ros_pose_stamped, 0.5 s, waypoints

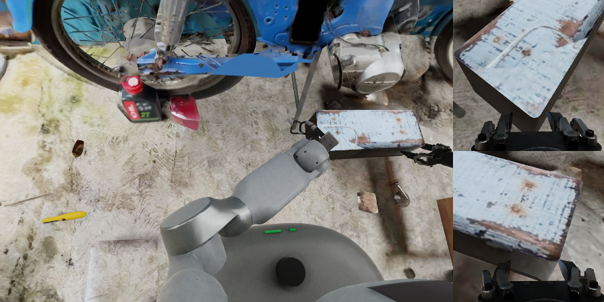R 470 -554 74, 56 23 -80, 39 -92 1, 66. L 464 -201 81, 36 -48 -80, -79 -61 0, 47. Camera 161 204 934, 33 -9 -94, -3 -100 9
right_pose: {position: {x: 0.4703, y: -0.5543, z: 0.0743}, orientation: {x: -0.929, y: -0.193, z: -0.311, w: 0.059}}
right_gripper: {position: 0.0664}
left_pose: {position: {x: 0.4638, y: -0.2008, z: 0.0814}, orientation: {x: 0.851, y: -0.421, z: 0.283, w: 0.139}}
left_gripper: {position: 0.0474}

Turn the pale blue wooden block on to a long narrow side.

right_pose: {position: {x: 0.5038, y: -0.5448, z: 0.1112}, orientation: {x: -0.921, y: -0.200, z: -0.328, w: 0.070}}
right_gripper: {position: 0.0647}
left_pose: {position: {x: 0.4903, y: -0.2093, z: 0.1227}, orientation: {x: 0.833, y: -0.418, z: 0.324, w: 0.164}}
left_gripper: {position: 0.0457}
